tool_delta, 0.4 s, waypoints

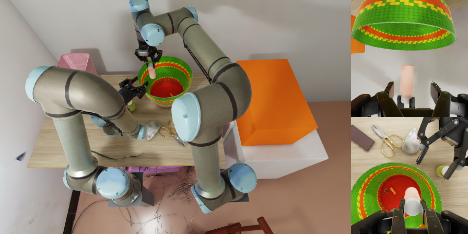R -138 705 696, 0 100 0, -100 0 8, 27. L -190 757 633, 54 14 83, -84 2 54, 65. Camera 1082, -1 88 48, 100 1 0

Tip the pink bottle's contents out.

R526506492500500505473 L488486505504484504501
